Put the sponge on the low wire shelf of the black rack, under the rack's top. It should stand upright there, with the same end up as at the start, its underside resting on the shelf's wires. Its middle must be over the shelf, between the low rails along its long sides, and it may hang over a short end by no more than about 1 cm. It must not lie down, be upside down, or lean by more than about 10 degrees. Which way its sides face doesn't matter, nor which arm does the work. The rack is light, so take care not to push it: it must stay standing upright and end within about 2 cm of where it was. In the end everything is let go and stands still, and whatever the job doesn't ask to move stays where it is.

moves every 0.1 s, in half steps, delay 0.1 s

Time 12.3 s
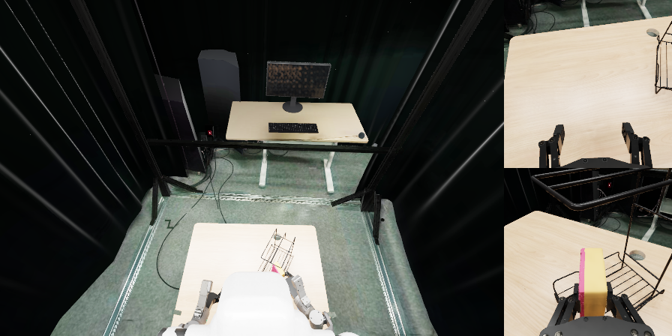C547 R528804354450524583586500551028e578747232 L452797334517558579598498480073e424725209

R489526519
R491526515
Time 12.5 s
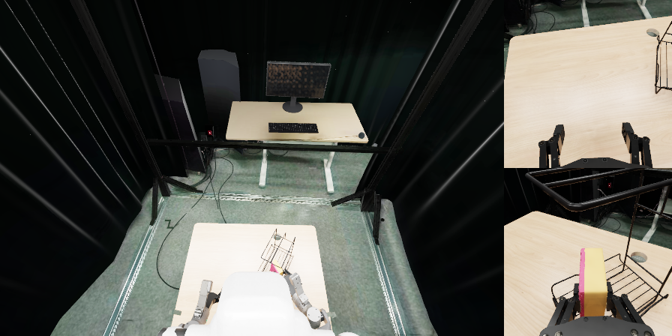C547 R527806356450524583586500551028e577748234 L452797334517558579598498480073e424725209

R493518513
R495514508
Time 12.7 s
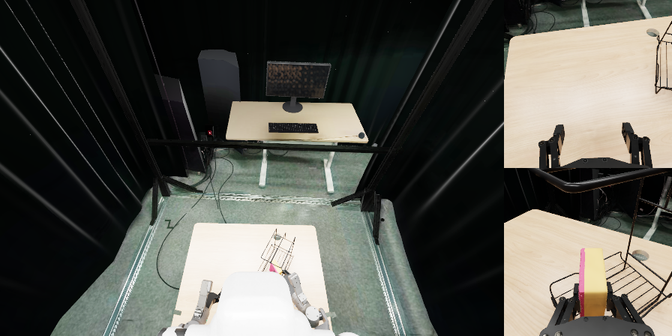C547 R526808357450524583586500551028e576749236 L452797334517558579598498480073e424725209

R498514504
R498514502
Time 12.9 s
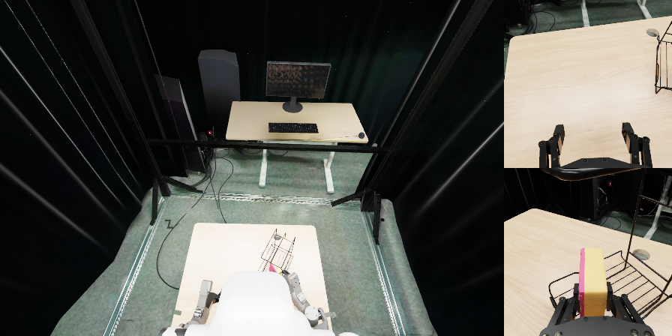C547 R526810358450524583586500551028e575750237 L452797334517558579598498480073e424725209

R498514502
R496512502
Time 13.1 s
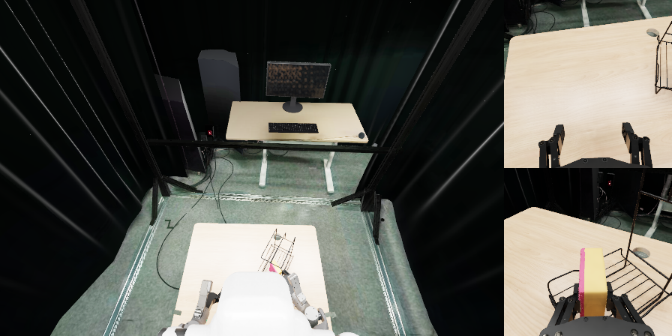C547 R526811358450524583586500551028e575750238 L452797334517558579598498480073e424725209

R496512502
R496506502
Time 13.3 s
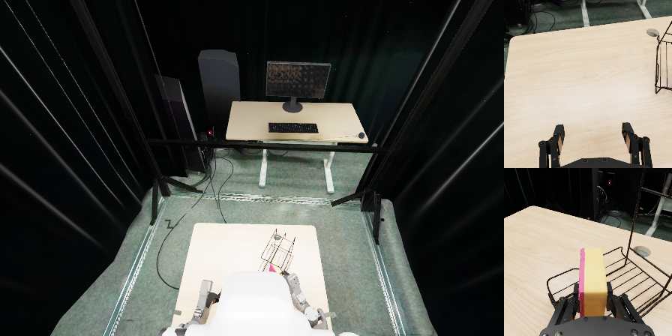C547 R526813358450524583586500551028e574751239 L452797334517558579598498480073e424725209

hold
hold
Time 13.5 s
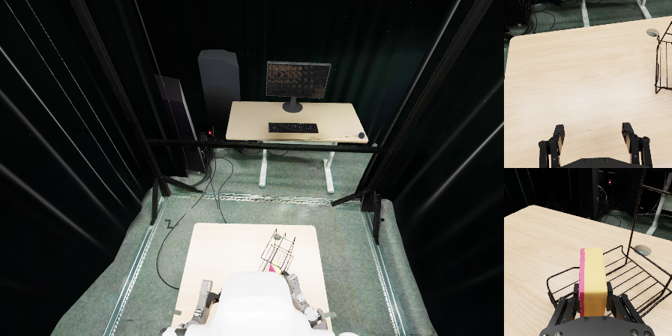C547 R526814358450524583586500551028e574751239 L452797334517558579598498480073e424725209

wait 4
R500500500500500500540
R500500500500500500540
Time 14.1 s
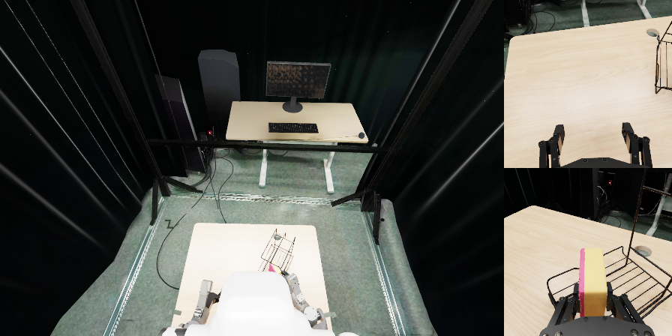C547 R526813358450524583586500551031e574751239 L452797334517558579598498480073e424725209

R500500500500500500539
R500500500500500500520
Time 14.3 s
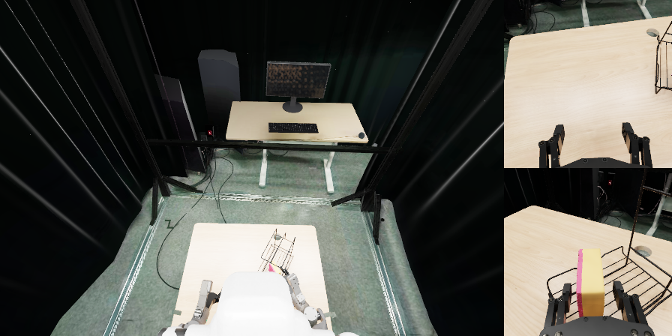C547 R526813358450524583586500551060e574751239 L452797334517558579598498480073e424725209

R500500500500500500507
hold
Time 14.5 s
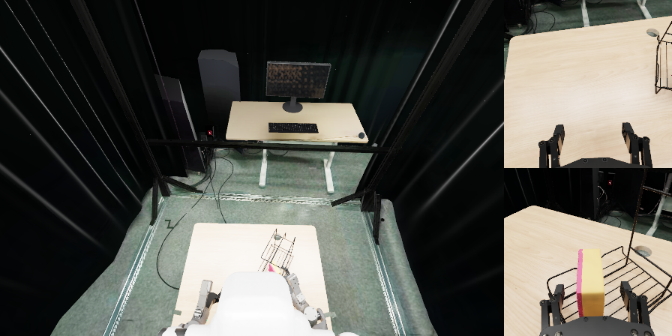C547 R526813358450524583586500551071e574751239 L452797334517558579598498480073e424725209

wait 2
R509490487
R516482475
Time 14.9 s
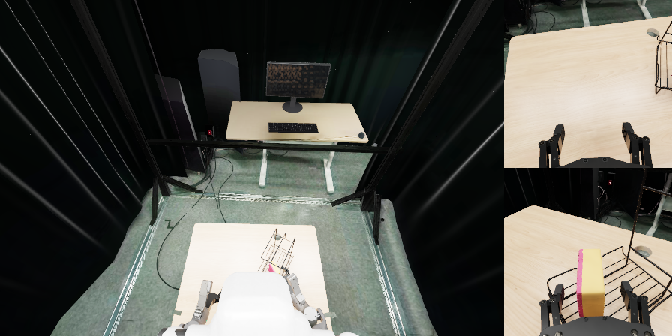C547 R526813358450524583586500551072e574751239 L452797334517558579598498480073e424725209

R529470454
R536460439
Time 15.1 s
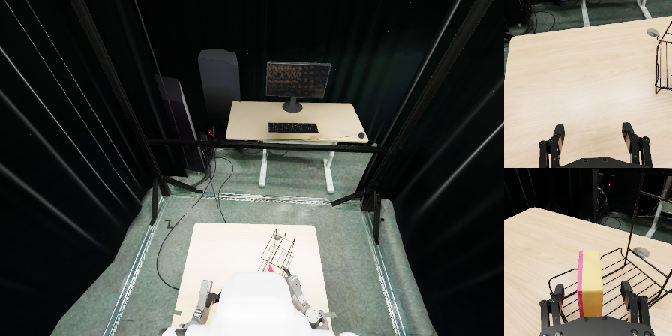C547 R528810355450523584586500551072e576749236 L452797334517558579598498480073e424725209

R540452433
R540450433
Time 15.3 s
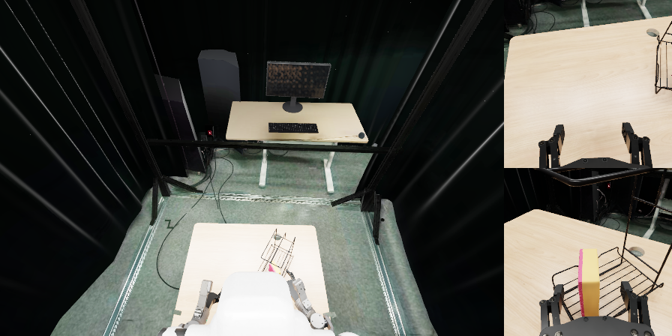C547 R531805349450523584586500551072e579745229 L452797334517558579598498480073e424725209

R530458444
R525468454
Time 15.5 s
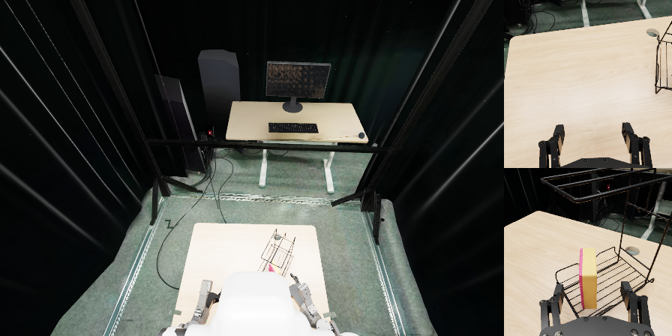C547 R535800344450523584586500551072e583740223 L452797334517558579598498480073e424725209

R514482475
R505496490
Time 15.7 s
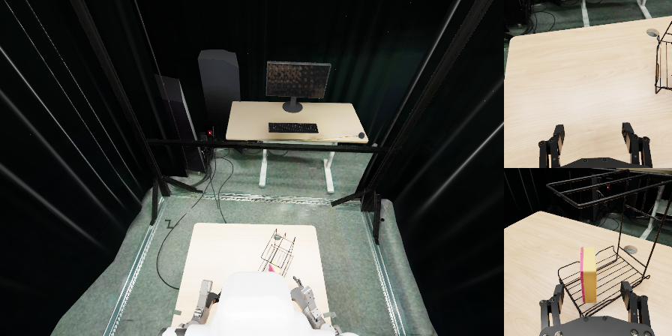C547 R537797340450524584586500551072e584737220 L452797334517558579598498480073e424725209

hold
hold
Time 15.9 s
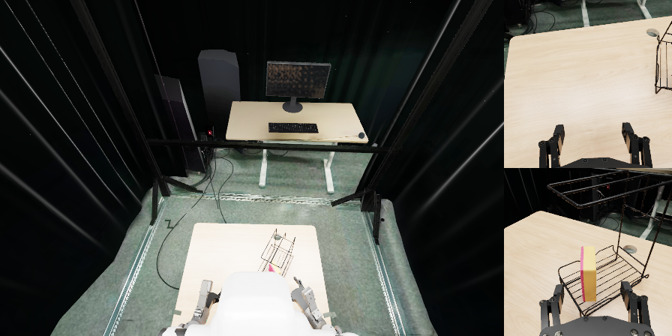C547 R537797339450524584586500551072e585736219 L452797334517558579598498480073e424725209

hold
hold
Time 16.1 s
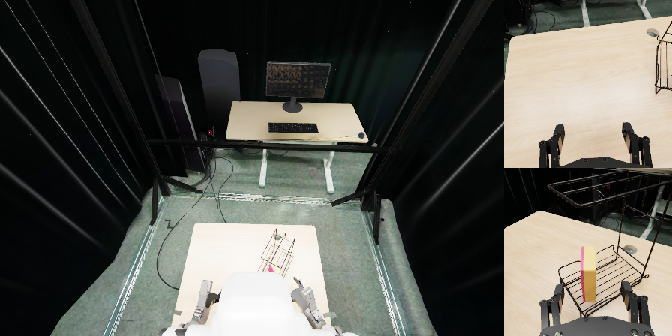C547 R537797339450524583586500551072e585736219 L452797334517558579598498480073e424725209

hold
hold
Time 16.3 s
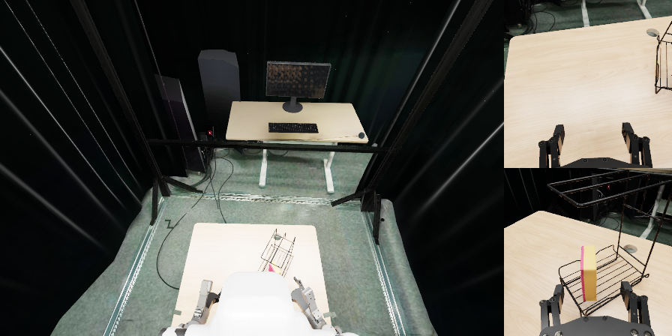C547 R537797339450524583586500551072e585736219 L452797334517558579598498480073e424725209

hold
hold
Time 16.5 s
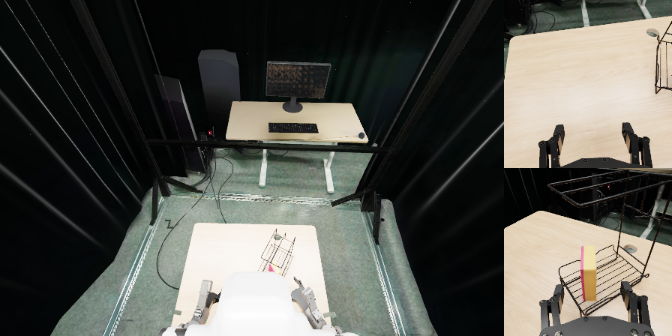C547 R537797339450524583586500551072e585736219 L452797334517558579598498480073e424725209

hold
hold
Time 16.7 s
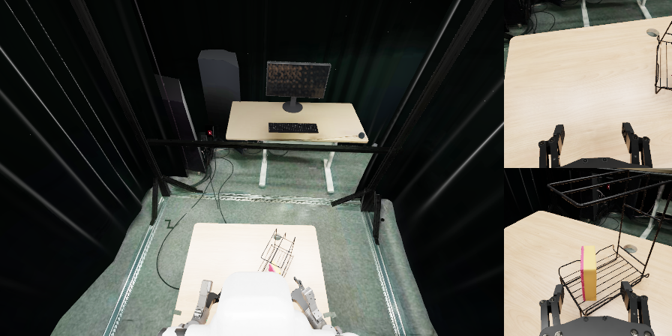C547 R537797339450524583586500551072e585736219 L452797334517558579598498480073e424725209

hold
hold
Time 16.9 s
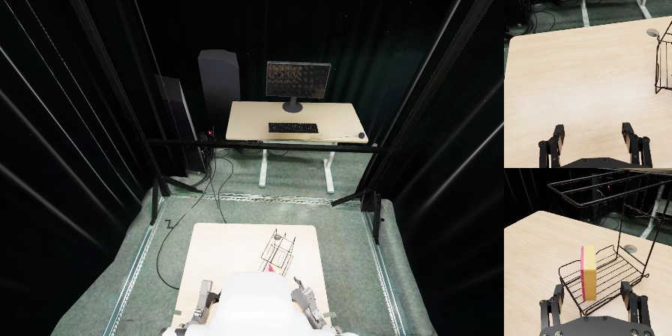C547 R537797339450524583586500551072e585736219 L452797334517558579598498480073e424725209

done
